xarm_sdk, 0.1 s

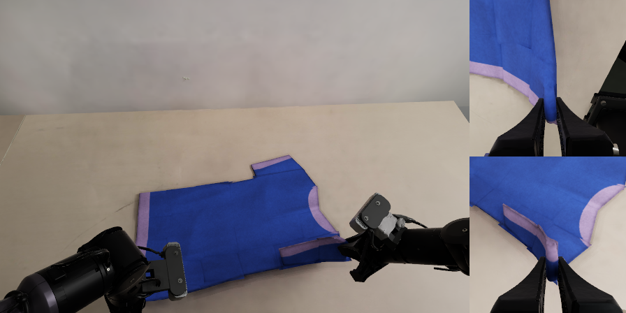R 230 -214 89, 32 46 -83, 68 -72 -15, 12. L 148 211 104, 3 19 -98, -98 -20 -6, 12. Camera 9 28 704, 60 -3 -80, -5 -100 0
right.set_servo_cartesian([229.7, -214.2, 89.2, -170.0, -32.9, 37.9])
right.set_gripper_position(99)
left.set_servo_cartesian([148.5, 211.0, 103.9, -176.2, 10.2, -77.7])
left.set_gripper_position(101)

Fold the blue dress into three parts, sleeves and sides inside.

right.set_servo_cartesian([217.9, -208.0, 64.7, -163.2, -27.4, 36.6])
right.set_gripper_position(69)
left.set_servo_cartesian([152.4, 205.8, 86.5, -180.4, 12.2, -80.0])
left.set_gripper_position(75)
